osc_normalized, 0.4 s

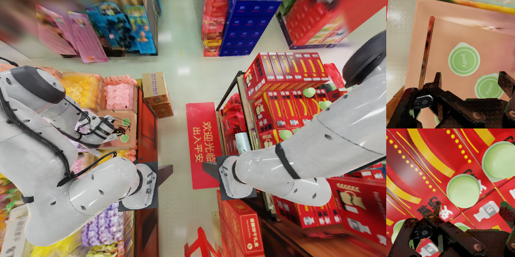R 182 -828 464, 0 0 -100, 62 78 0, 88. L 308 547 130, -12 -3 -99, -24 97 0, 87. Camera 75 2 1094, 25 -7 -97, -8 -100 5

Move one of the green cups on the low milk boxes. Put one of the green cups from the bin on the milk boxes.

[-0.004, 0.004, -0.021, 0.001, -0.004, -0.025, -1.00, -0.005, 0.000, -0.016, -0.014, 0.003, -0.023, -0.99]
